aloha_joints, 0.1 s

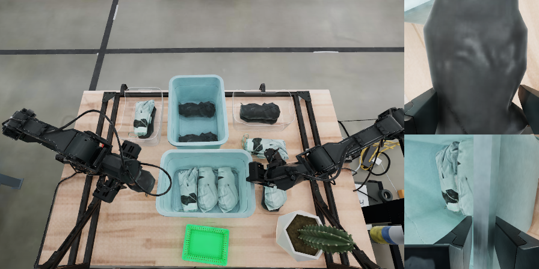R joints 25 70 51 -32 17 109, -88 -149 174, 3 68 -73, -2 -73 -68, 16. L joints -22 72 72 -80 -1 1, -82 258 205, -5 -17 -98, -92 39 -3, 62. Camera -260 7 934, 41 1 -91, 0 -100 -1
[-0.376, 1.254, 1.255, -1.398, -0.020, 0.016, 0.77, 0.431, 1.214, 0.883, -0.563, 0.304, 1.909, 0.20]

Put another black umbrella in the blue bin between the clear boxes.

[-0.327, 1.280, 1.313, -1.427, -0.016, 0.048, 0.27, 0.431, 1.214, 0.883, -0.563, 0.304, 1.909, 0.00]
